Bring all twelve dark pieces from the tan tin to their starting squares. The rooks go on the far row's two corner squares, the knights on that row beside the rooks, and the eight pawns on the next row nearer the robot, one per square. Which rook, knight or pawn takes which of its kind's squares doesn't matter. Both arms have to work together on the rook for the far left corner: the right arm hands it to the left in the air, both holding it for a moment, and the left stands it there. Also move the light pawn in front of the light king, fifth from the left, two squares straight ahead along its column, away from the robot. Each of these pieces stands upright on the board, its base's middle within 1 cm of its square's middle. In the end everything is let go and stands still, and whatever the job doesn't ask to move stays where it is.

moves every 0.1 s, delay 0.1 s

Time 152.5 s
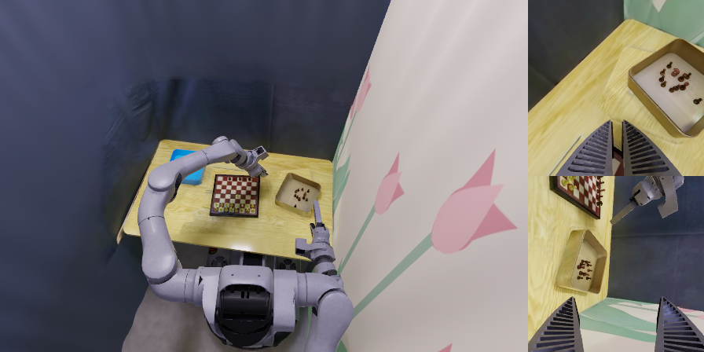C557 R559782386501533594499406533119e523751230 L512812454543586528549503413014e423703376

L564504479502489495500e517538502
L564506478502489495500e523543501
L565511473500489495500
L566509474501490494500
L566504480502489494500
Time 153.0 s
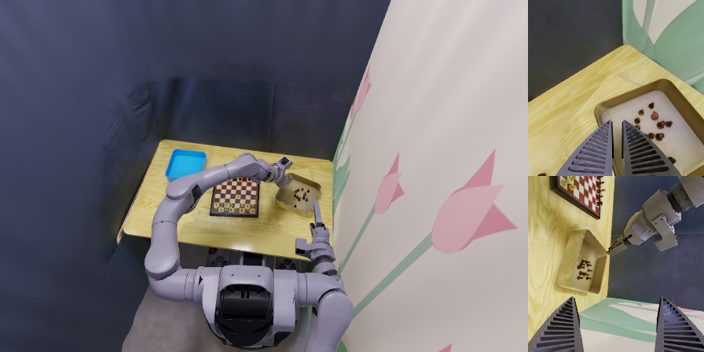C557 R559782386501533594499406533119e523751230 L542812446543580542567503426014e434718376

L554506482501492496500
L545506484500496497500e534518493
L526509491e521513494
L514514493
L505509497
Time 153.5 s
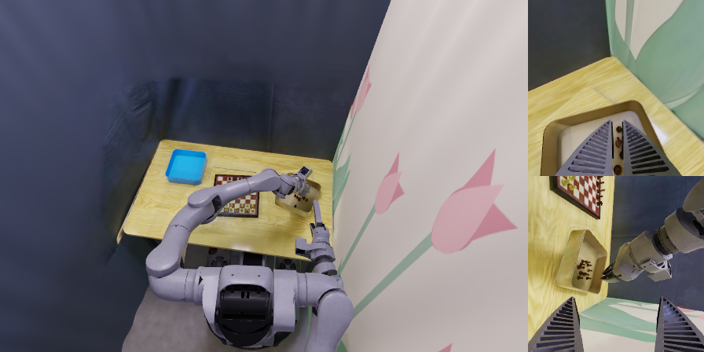C557 R559782386501533594499406533119e523751230 L562815440542577548574501433014e449727373

L502503498
hold
hold
L507511508
L513522515
L511515511
